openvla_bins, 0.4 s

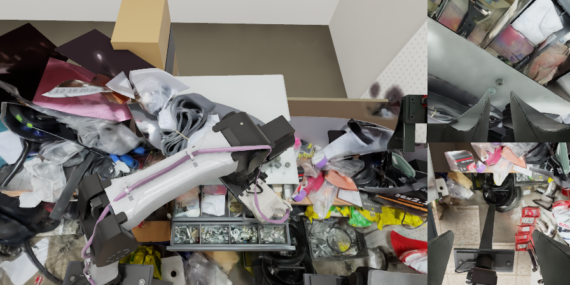R 403 1 554, -1 -2 100, 100 2 1, 87. L 32 76 667, 2 43 90, -77 59 -26, 21. Camera 1953, 1 -47 -88

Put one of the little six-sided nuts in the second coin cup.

128 128 128 128 128 128 255 128 134 135 125 126 128 60
